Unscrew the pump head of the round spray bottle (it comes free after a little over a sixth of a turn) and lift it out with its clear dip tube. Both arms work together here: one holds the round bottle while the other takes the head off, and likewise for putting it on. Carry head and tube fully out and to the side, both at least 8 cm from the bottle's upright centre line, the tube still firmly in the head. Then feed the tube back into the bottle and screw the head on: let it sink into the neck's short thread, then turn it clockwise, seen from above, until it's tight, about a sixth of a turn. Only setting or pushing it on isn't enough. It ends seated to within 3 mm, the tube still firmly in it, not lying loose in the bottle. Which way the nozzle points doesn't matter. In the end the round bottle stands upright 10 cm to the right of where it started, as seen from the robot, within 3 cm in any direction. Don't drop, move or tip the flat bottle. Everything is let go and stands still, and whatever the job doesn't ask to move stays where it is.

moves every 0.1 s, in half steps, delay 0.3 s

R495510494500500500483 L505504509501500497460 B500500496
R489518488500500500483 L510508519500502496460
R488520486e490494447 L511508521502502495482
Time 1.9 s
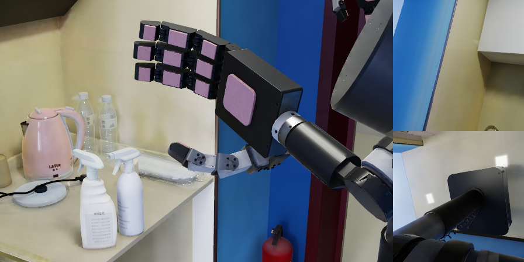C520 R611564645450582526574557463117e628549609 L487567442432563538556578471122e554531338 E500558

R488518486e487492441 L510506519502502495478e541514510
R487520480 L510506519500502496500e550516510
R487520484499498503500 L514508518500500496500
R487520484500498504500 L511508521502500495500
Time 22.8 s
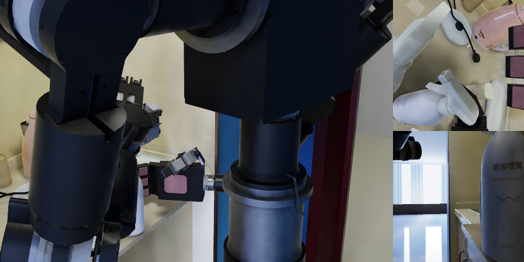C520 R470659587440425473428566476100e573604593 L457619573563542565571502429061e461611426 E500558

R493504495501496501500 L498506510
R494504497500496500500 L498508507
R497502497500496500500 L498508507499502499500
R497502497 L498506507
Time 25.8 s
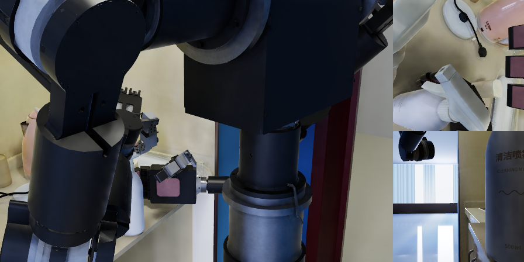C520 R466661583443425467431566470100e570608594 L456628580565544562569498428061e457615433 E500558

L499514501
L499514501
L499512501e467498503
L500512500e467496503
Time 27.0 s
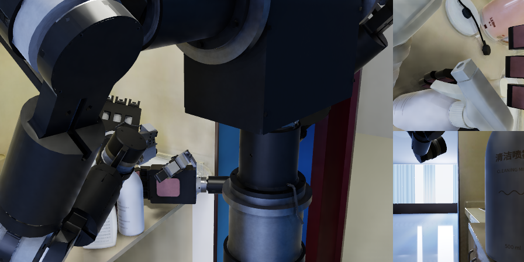C520 R466661583443425467431566470100e571608594 L455635580566543562569499427061e442614434 E500558

L500506500
L499506501
L499506501
L500506500e510504499
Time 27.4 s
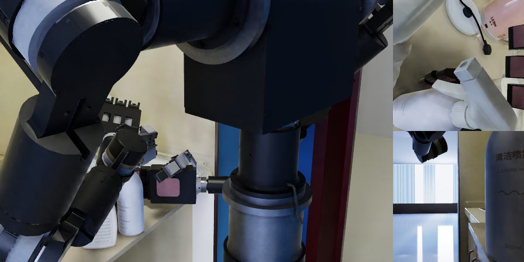C520 R466661583443425467431566470100e571608594 L455636581566543562569499427061e441614435 E500558

L500506500503500500500e513504499
L500506500
L499506501
L499506501
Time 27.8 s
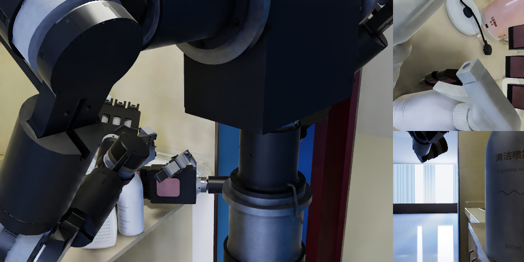C520 R466661584443425467431566470100e571608594 L454637581566543562569499427061e441614435 E500558

L500504500
hold
hold
hold
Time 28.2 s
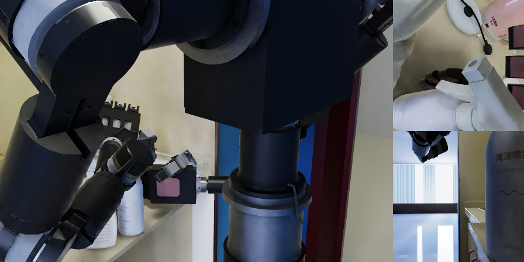C520 R466661584443425467431566470100e571608594 L455638581566542562569500427061e441614435 E500558

hold
L497502503500500500460
L495502507500500500460
L497502506500500500494
L499500501500500500492e510502499
Le511504498
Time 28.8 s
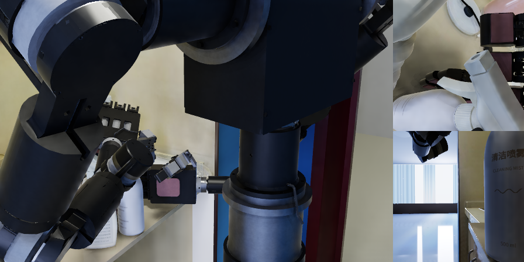C520 R466661584443425467431566470100e571608594 L454639581566542562569500427021e440614435 E500558

hold
R499502499500496500500 L503492506
R497504500 L507484513
R497506500501494501500 L509486519
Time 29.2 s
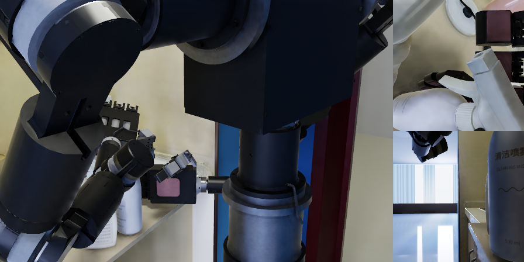C520 R466661584443425467431566470100e570608594 L454638582566542562569500427013e442614436 E500558

R496506498500490500500 L509494522
R494506500500490500500 L509496524
R494506500500490500500 L509496524e527518521
R497506500 L507502513
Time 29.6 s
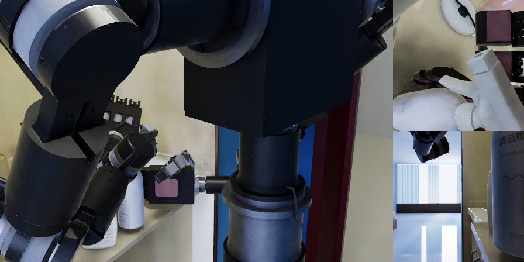C520 R466661583444425465432566467100e570609596 L455636585566542562569500427013e445615438 E500558

R497504500500494500500 L505502512
R494506500500492500500 L505502517
R496506501 L506502516
R497504500500496500500 L505502514
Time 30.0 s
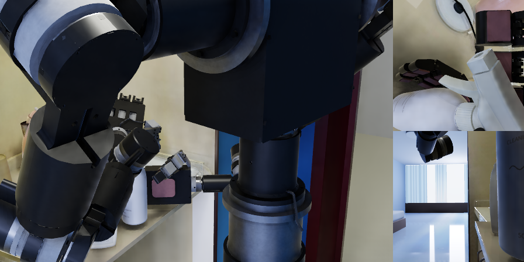C520 R465661583446425462434566463100e568610598 L457635589566542562569500427013e449617442 E500558

R499504499500494500500 L505502514
R497504500500494500500 L504504513
L504502510
R497506500500496500500 L504504510
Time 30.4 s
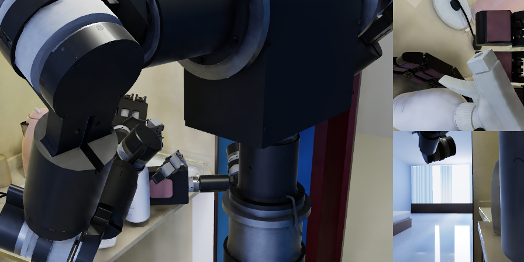C520 R464662583448425460436566461100e567612599 L458635592566542562569500427013e452619445 E500558

R499504499 L504504510
R500504500500496500500 L502506509
R499502501e491496505 L501504507
R497504500501496501500 L503502506
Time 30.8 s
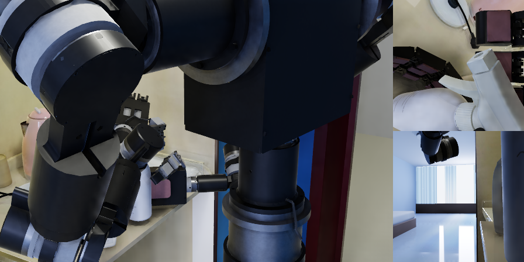C520 R464662583449425459437565459100e566613600 L459636595566542562569500427013e453620448 E500558

R497502503 L503504506
L501502504
L501502504
R497500500500496500500 L501504504
